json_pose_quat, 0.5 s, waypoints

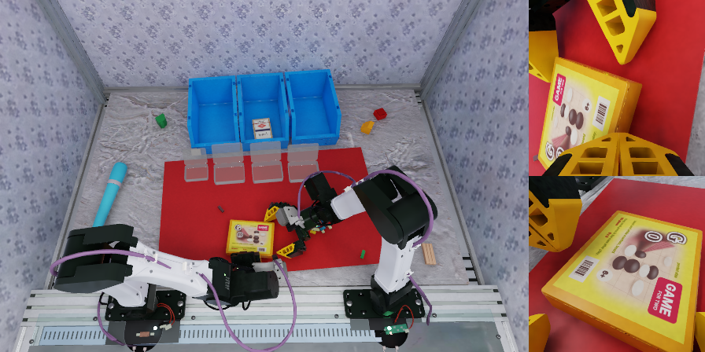R 180 -29 23, -30 88 -37, 94 34 5, 93. L 107 20 39, 62 -30 -72, -78 -20 -59, 0. Camera -169 -5 950, 50 0 -86, -1 -100 -1
{"right": {"position": [0.180, -0.029, 0.023], "rotation": [0.448, -0.465, -0.685, -0.337], "gripper": 0.093}, "left": {"position": [0.107, 0.020, 0.039], "rotation": [0.107, -0.687, 0.624, -0.358], "gripper": 0.000}}

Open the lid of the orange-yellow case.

{"right": {"position": [0.172, -0.018, 0.019], "rotation": [0.439, -0.470, -0.686, -0.340], "gripper": 0.094}, "left": {"position": [0.124, 0.019, 0.027], "rotation": [0.111, -0.683, 0.634, -0.346]}}
